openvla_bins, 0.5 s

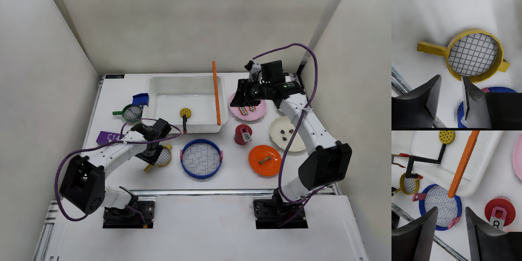R 163 -111 893, -56 -8 82, 83 -11 55, 39. L -181 119 958, -29 30 91, 38 -83 40, 29. Camera 959, 0 -52 -85

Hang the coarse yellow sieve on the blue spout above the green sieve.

128 128 128 128 128 128 113 135 129 130 121 124 120 85
